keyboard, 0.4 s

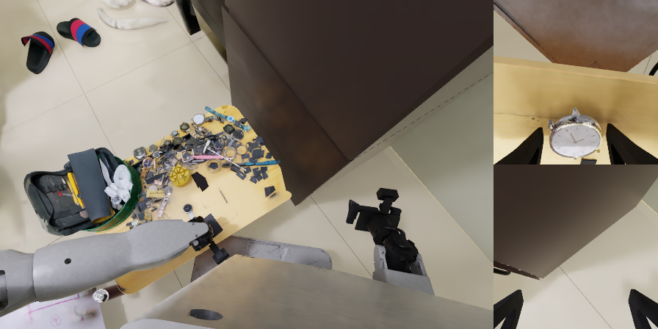R 368 751 122, 10 73 67, 99 -1 -14, 89. L -136 862 49, -5 100 7, -78 0 -62, 53. Base. Head 9 72. Camera 878, 0 95 32, 100 0 0

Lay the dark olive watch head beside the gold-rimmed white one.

L> a5 r46 w15 k1
